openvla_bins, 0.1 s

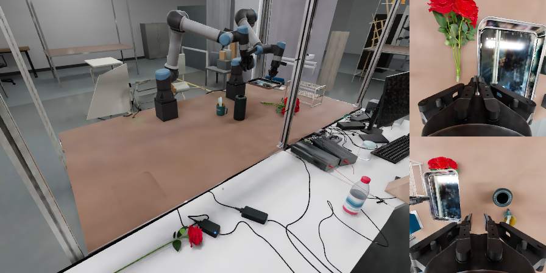R 326 -530 1634, 22 74 63, -75 54 -37, 26. L 589 -509 1865, -19 92 34, -75 9 -66, 3. Camera 777, -1 -86 -51

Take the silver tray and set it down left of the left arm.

128 128 128 128 128 128 79 140 127 150 128 127 128 0
